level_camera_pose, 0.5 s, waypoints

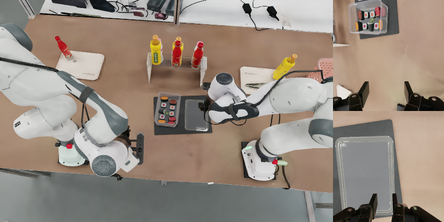R 258 1080 483, 0 100 1, 100 0 -6, 30. L -162 908 274, 3 87 50, -4 50 -87, 61. Camera 1181, 2 91 41, 100 -2 0
R564770371500600501600500494030 L460727318503587550496550413061

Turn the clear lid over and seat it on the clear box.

R570789375500600500600500494030 L460727318503587550497550413062
